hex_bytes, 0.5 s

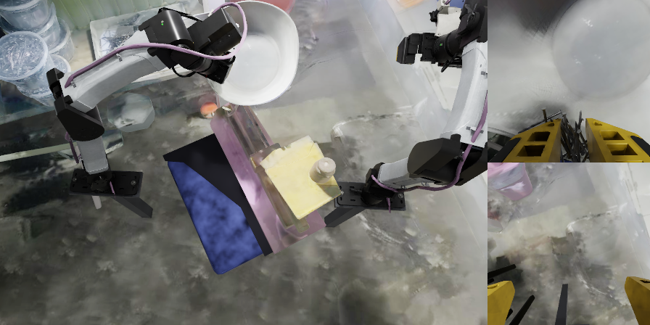R 453 665 520, 3 89 45, 100 0 -6, 94. L -54 674 497, 22 84 49, 89 3 -46, 20. Camera 969, 1 94 34, 100 -1 0

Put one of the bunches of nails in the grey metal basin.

8008008008008008000008148F1A5C7B37208D7FFF
